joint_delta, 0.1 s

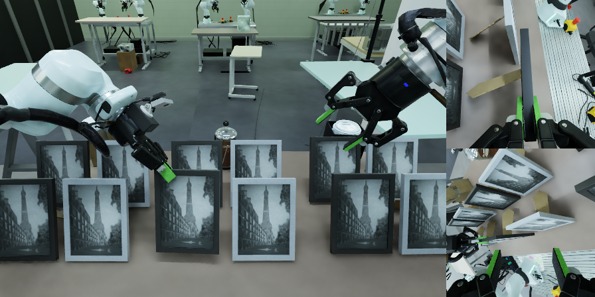R joints 19 -40 0 -143 32 125 41, 376 -174 314, 23 53 -82, -45 -69 -57, 71. L joints -37 -7 28 -127 -44 97 89, 394 169 196, -38 -66 -65, -88 4 47, 14. Camera -68 47 565, 84 0 -54, 0 -100 0

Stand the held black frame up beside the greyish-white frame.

R484474465499471454472501 L501516498492489518493486
